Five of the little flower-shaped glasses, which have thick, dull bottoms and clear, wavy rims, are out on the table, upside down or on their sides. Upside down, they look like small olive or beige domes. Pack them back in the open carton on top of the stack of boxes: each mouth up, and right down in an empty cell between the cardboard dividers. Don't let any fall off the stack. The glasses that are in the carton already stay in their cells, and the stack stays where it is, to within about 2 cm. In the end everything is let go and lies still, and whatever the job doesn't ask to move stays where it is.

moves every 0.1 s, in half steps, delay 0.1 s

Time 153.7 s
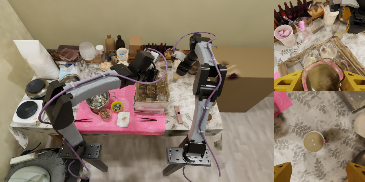C557 R571686408479596517552496585062 L523652380545560566583499445042

R493536476486496503500 L498512502
R493536476486498503500 L498512502
R493536476486498503500 L498512500
R493536474486498503500 L498512500
R493534474486498503500 L498514500
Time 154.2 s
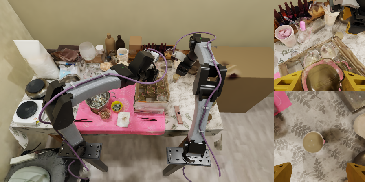C557 R571687409479596517552496585062 L523652380545560567584499445042

R493532474484498503500 L498512500
R493530476486498503500 L498512500
R493528476486498503500 L498514500
R493528476486498503500 L500512500
R493528476486498503500 L498512500
R493528476486498503500 L500512500
R493528476486498503500 L500512500
R493528478486498503500 L500512500
R493526482488498503500 L500512500
R495522484490498503500 L500512500
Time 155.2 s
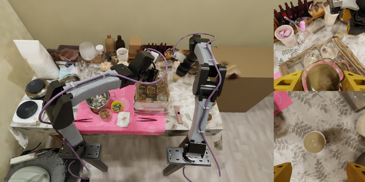C557 R571689408479597516552497586062 L523652380544559567584499445042

R495516484490498503500 L498514500
R495514484492498504500 L498512500
R495512484492500504500 L498508500
R495514484492500504500
R495510486492500504500
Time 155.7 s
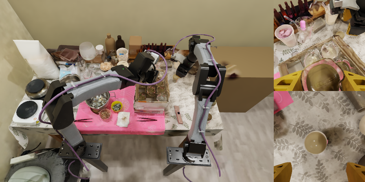C557 R571690408479597514551498586062 L523653380544559567584500445042

R495508488494500504500
R497508488494500504500
R495508488494500504500
R495508488494500504500
R495508488494500504500
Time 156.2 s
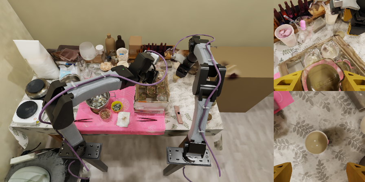C557 R571690407479597514551498586062 L523653380544560567584501445042

R497508488494500504500
R497508488494500504500
R497506490494500502500
R495506490494500502500
R497506490494500502500
R497506490494500502500
R497506490494500502500
R497506490494500504500
R497506490494500502500
R496506492
R496506494
R496504494
R492524498496500502510 L504522500
R488542501496500502510 L510544500
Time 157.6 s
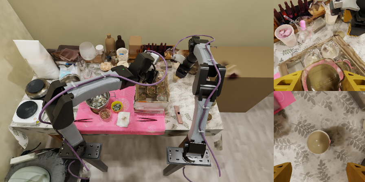C557 R570690407479597513551500586067 L523654380544559567584501445042

R484558505496500502506 L510560500
R485560511 L512558503
R489550515 L510546504
R495528516506504502500 L510522504
R497522516506504502500 L510512504504500494490
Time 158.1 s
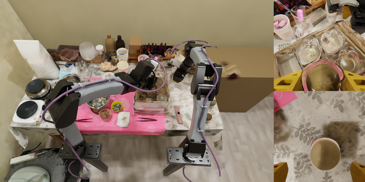C557 R568700406478597509549503587072 L523666379543561567583502445042

R495520516506504502500 L510512504
R495520516504504502500 L508518504
R493522512 L506522502
R494524510 L506522502
R494524510 L506520502
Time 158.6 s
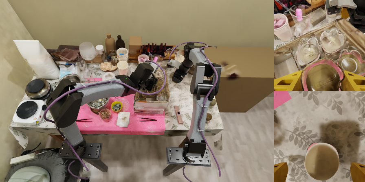C557 R567703407478597510549502587072 L524668380544559567583501445042

R494522510502506502500 L506520502
R494518508502506502500 L506514500
R496514508502506502500 L504510500
R498508508 L504504500
R498506508 L504504500
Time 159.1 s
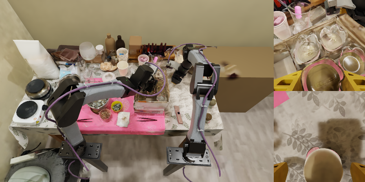C557 R567705407478597510549502587072 L524670380544559568583501445042

R498508506 L504504500
R498508506 L504504500
R498508504 L504506500
R498506504 L504506500
R498506504 L502506500
R498504506 L502506500
R498506506 L502506500
R498504506 L502506500
R498504506 L502506500
R498504506 L502506500
R498504506 L502504500
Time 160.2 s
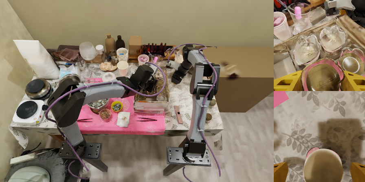C557 R567705407478597510549502587072 L524671380544559568583501445042

R498504506
R498504504
R498506504
R498504502
R498504502
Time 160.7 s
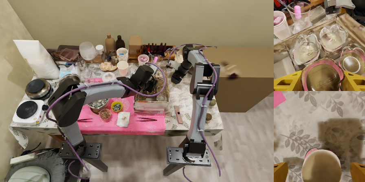C557 R567705408478597511551501586072 L524671380544559568583501445042

hold
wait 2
R498502500500500502460 L502498500500500500514
R498502500500500502460 L502500500500500500512
R498500500500500500460 L502498500500500500511
R498500500500500500460 L504500496
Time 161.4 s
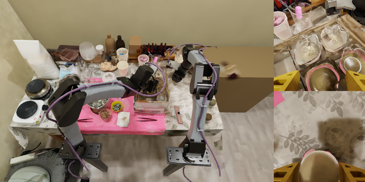C557 R567706408478597511551502586042 L524671380544558568584501445053

R498500500500500502460
R498500500500500502460
R506480494 L500480498
R514458491 L500458498
R525426485510506506490 L500432498491498486500
R531392482521512511490 L500408498486494467500
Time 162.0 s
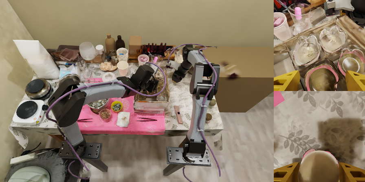C557 R567706408478597511551502586042 L525668381544558568584501445053

R529344471539520524490 L494402492473490439500
R527300481560528533490 L491394488464486416500
R502276492578532544490 L485390489457484400500
R478278499585532554490 L487400485451488391500
R446296491585524564490 L491412480447496389500
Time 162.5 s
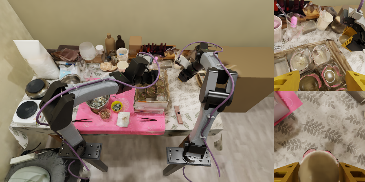C557 R571681397466586537567494574042 L524655380560547564580457457053

R426308488582516572490 L495410476446502387500
R411314484580504578490 L491400472444508385500
R405308479582496580490 L486388465444516385500
R397304471580486578490 L476380457442524387500
R388300460578476576490 L468378450441534391500
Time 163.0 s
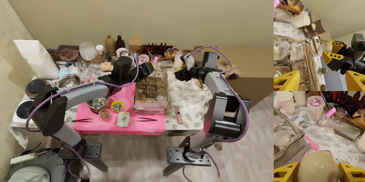C557 R556662389441547566576503565042 L521647378581524553537408485053

R382300450573468566490 L459382438447538405500
R383304438569464560490 L450386427454540420500
R393320435562468545490 L456412428471534444500
R405338433556474535490 L465436434486526463500
R427372446545486522490 L482464455495518480500
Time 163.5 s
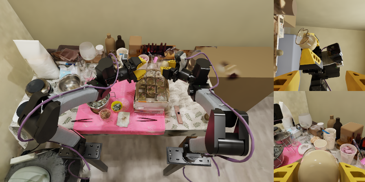C557 R532642381420506560560511579042 L514635371592498538494401509053

R442404457537496514490 L493486472499512488500
R469434476530504507490 L495486484500508492500
R490452494526510505490 L495488488500506494500
R508452502524514505490 L495492488500506496500
R512450503524514505490 L495494490
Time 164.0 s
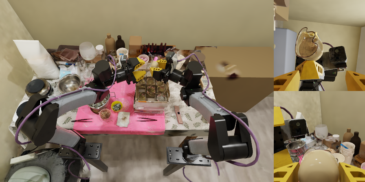C557 R522638376416499554554509584042 L514633369593493536489401509053

R512452501522512505490 L495496490
R510452500522510503490 L495498490
R510452499522510503490 L495498490
R510452499522508503490 L494498492
R510452499522508503490 L494500492
R510452499522508503490 L495498490
R510454499522508503490 L494500492
R510454499522508503490 L494500492
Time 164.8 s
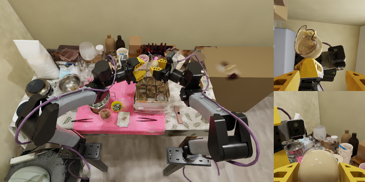C557 R522637376417497555555508583042 L514633368593493535489401509053

R510458499520508503490 L494500492
R508460498516508503490 L494500492
R508464498516508503490 L494500492
R508464498516508503490 L494498492
R508464496514506503490 L494496496
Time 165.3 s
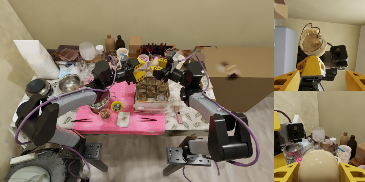C557 R523636376417496556556507583042 L514634368594493534489401510053

R506464496514506503490 L494494498
R506466496514506503490 L494492498
R506466496514506501490 L494492498
R506464496514506501490 L494492498
R506464496514506501490 L496492498
R506466496514506501490 L496492498
R506466496514506501490 L494492498
R506464496514506501490 L494492498
R506464496514506501490 L496492498
R506466496514506501490 L496490498
R506464496514506501490 L496490498
R506466496514506501490 L496490498
R506466496514506501490 L496490500
R506466496514506501490 L496490498
R506466496514506501490 L496490500
R506464496514506501490 L496490498
